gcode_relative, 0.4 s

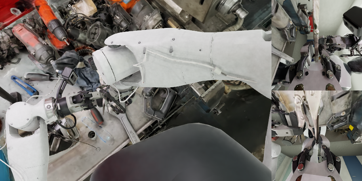R 386 -49 234, 0 3 -100, 11 -99 -3, 11. L 422 0 229, -10 -99 2, -1 2 100, 13. Camera 164 7 941, 31 -13 -94, -40 -92 0

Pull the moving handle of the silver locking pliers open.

T1 G91 G1 X0.3 Y0.5 Z0.2 A0.0 B0.0 C0.0 S0.0
T2 G91 G1 X0.5 Y2.9 Z0.2 A-0.5 B-0.1 C-2.6 S0.0
